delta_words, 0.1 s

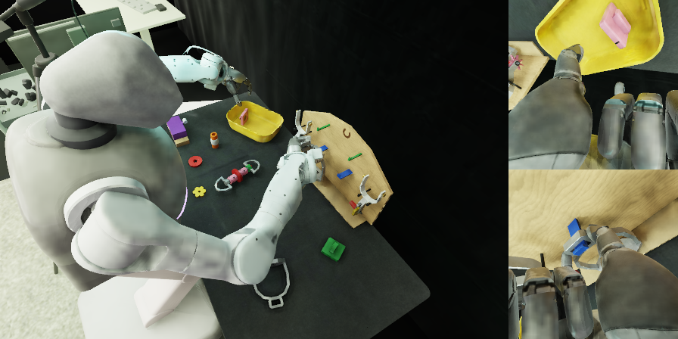R 226 774 718, 83 24 50, 51 0 -86, 40, tips -52 -72 200, -50 -123 201, -27 -79 96, -7 -82 91, 12 -87 82. L -55 792 1044, 17 98 -9, 42 1 91, 72, tips -60 54 197, -60 140 198, -26 79 97, -7 82 92, 11 86 82. Camera 926, 0 78 63, 100 0 0

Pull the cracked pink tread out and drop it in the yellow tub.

R right 3 away 3 tipaway 0 close 40t500500500i500500500 L right 0 tipaway 0 open 3t500500500m500500500
